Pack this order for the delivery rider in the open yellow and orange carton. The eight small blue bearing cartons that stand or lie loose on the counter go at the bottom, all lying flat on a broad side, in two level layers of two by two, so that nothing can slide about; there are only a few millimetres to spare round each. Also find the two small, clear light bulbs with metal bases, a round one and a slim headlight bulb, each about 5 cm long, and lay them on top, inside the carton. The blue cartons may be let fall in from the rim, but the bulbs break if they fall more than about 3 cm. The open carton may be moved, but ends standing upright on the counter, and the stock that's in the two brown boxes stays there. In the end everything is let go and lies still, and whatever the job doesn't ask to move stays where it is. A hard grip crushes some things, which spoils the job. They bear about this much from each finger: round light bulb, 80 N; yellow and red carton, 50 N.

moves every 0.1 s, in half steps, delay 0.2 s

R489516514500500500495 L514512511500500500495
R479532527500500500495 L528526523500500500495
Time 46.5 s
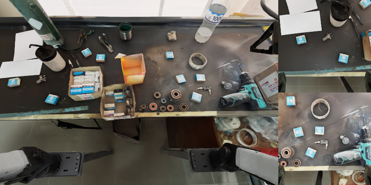C566 R586561307502588548600497501098 L377561301497588548600502504098

R467548541497500500494 L545534534500500500494
R464556545497502500494 L555530534502498501494
R464558545497504500494 L555524531504494501494
R465560544494506501494 L552526531504492501494
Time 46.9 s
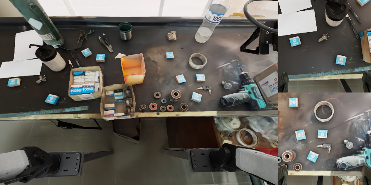C566 R583565311501587549600498503092 L381567305499589545600500501093

R465560544496506499494 L550530530504492501494
R464562548497506500494 L551532533502492501494
R478546531497506500494 L533516519502492501494
R478544531496506499494 L534516522504492501494
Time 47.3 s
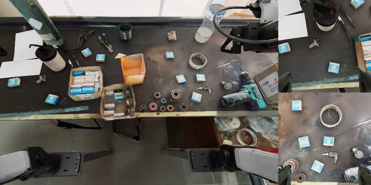C566 R575576321500587548600498505081 L391575312500589545600501499083

R472546539498504499494 L537522530506492502494
R462558547497502500494 L551532536503494500494
R475550528496504499494 L534518522502494501494
R476548530496504499494 L531520525502492501494
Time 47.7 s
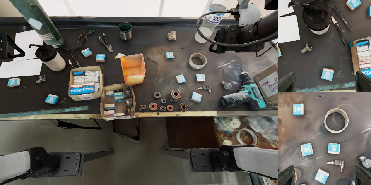C566 R571582326500587549600498504074 L397581317499589545600501500075

R472546539498504499494 L535532533502494501494
R463558550498502499495 L547544540500494500494
R472548531 L533536526498494499500
R473548530 L531534528498494499500
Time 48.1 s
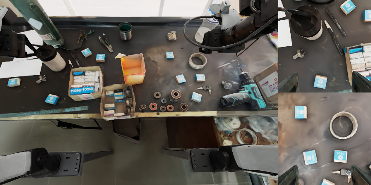C566 R565591334499588547600498505064 L406586322499589546600501499065

R470548537498504499500 L535534536500494500500
R462560547 L547544543
R474546533 L534538528497494500500
R474536538 L533536526497494500500
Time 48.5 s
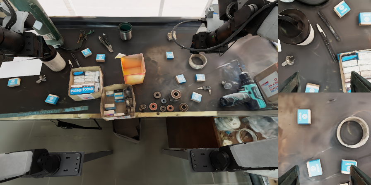C566 R560600340499589546600498506062 L412592328500589546600501499063

R468530549503502500500 L536534534500494500500
R460542560 L547544543
R467528548 L533536529
R470520547506502499500 L533536529500494500500
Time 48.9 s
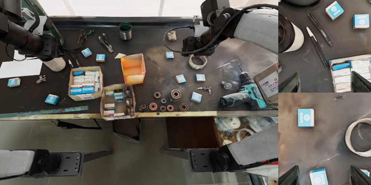C566 R555609345500590543600498506062 L419599333500590545600500499063

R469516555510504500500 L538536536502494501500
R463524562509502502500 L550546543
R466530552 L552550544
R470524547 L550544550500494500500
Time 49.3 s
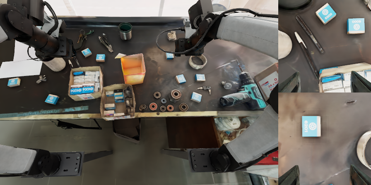C566 R551616351500591542600498506062 L426606338500590544600500499063

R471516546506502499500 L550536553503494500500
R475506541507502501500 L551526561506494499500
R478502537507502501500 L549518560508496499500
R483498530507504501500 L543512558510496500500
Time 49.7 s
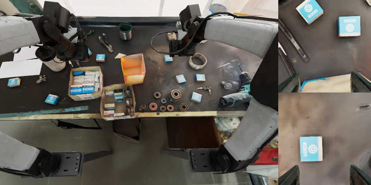C566 R547623355500591541600498507062 L434617342500592539600500499063

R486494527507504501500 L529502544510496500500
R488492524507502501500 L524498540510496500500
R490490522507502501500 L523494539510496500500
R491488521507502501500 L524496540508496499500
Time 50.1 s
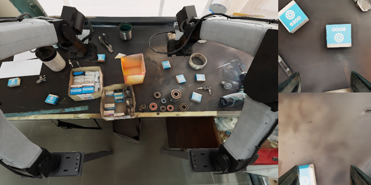C566 R545625358500591541600498506062 L441623348500592539600500499063

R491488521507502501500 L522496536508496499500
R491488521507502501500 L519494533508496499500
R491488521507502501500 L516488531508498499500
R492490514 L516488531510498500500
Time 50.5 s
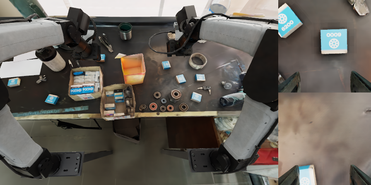C566 R545625358500591541600498506062 L444626350500592539600500500063

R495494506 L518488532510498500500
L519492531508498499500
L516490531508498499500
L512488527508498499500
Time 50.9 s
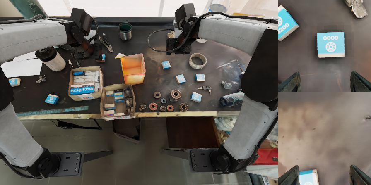C566 R544624360500590544600498505062 L445627352500592539600500500063

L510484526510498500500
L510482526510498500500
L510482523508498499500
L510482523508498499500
